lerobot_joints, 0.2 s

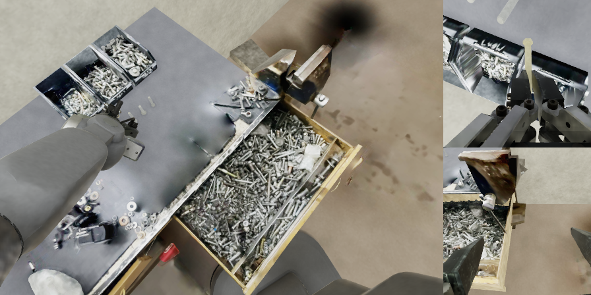R joints -125 40 110 93 41 -23 -74, 303 -570 227, 72 40 -57, 49 -87 -1, 88. L joints 121 77 -46 -85 -14 11 9, 707 224 92, 68 2 -74, -41 84 -36, 7. Camera 271 92 713, 29 -16 -94, -48 -88 0
{"right_j1.pos": -125.2, "right_j2.pos": 40.4, "right_j3.pos": 110.3, "right_j4.pos": 93.4, "right_j5.pos": 41.1, "right_j6.pos": -22.5, "right_j7.pos": -74.0, "right_grip.pos": 100, "left_j1.pos": 121.1, "left_j2.pos": 76.8, "left_j3.pos": -45.8, "left_j4.pos": -85.5, "left_j5.pos": -14.3, "left_j6.pos": 10.5, "left_j7.pos": 9.0, "left_grip.pos": 7}

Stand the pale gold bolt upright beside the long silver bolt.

{"right_j1.pos": -125.2, "right_j2.pos": 40.4, "right_j3.pos": 110.3, "right_j4.pos": 93.4, "right_j5.pos": 41.1, "right_j6.pos": -22.5, "right_j7.pos": -74.0, "right_grip.pos": 100, "left_j1.pos": 122.0, "left_j2.pos": 78.7, "left_j3.pos": -45.2, "left_j4.pos": -86.2, "left_j5.pos": -7.2, "left_j6.pos": 10.8, "left_j7.pos": 11.1, "left_grip.pos": 2}
